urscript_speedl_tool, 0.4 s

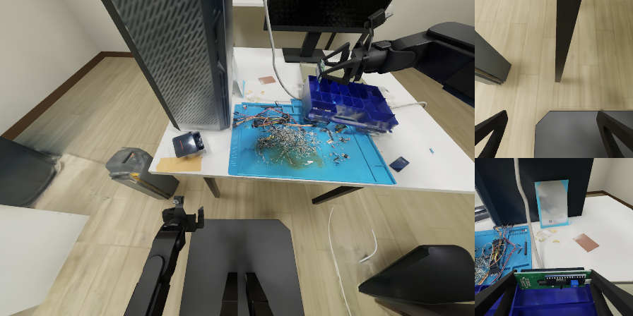R 282 223 464, -92 30 24, 26 1 97, 79. L -194 581 89, 0 76 65, 100 0 -1, 99. Base. Camera 349, 0 87 50, 100 0 0

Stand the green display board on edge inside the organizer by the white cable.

speedl(in_tool([-0.033, 0.009, 0.001, -0.05, -0.04, -0.06]), a=5) # right
rq_move(83) # right
speedl(in_tool([0.000, 0.000, 0.000, 0.00, 0.00, 0.00]), a=5) # left
rq_move(2) # left
set_base([0.000, 0.000, 0.000])
